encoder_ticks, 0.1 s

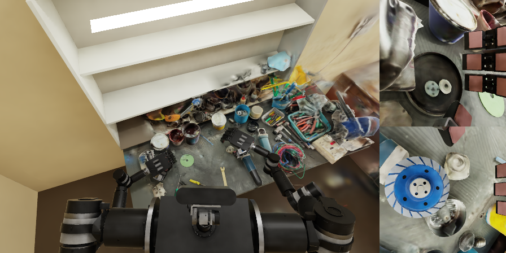R joints 138 -75 -136 -34 143 43 -122, 607 -230 86, -23 78 -59, 96 10 -25, 92, tips -31 89 163, 11 185 206, 6 210 182, 8 230 153. L joints 72 80 89 63 71 64 130, 477 229 58, -14 -75 -64, -97 24 -7, 37, tips -21 -99 155, -31 -137 154, -38 -155 128, -37 -172 100. Camera -111 25 1467, 55 4 -84, 3 -100 -2
3619,1197,500,1658,3674,2533,655,92,-31,89,163,11,185,206,6,210,182,8,230,153,2870,2954,3062,2768,2851,2781,3523,37,-21,-99,155,-31,-137,154,-38,-155,128,-37,-172,100

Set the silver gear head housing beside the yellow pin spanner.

3620,1201,486,1641,3649,2550,567,84,-31,89,163,1,177,200,-4,202,176,-2,222,148,2870,2954,3062,2768,2851,2780,3523,36,-20,-100,154,-31,-136,153,-38,-155,128,-37,-172,100
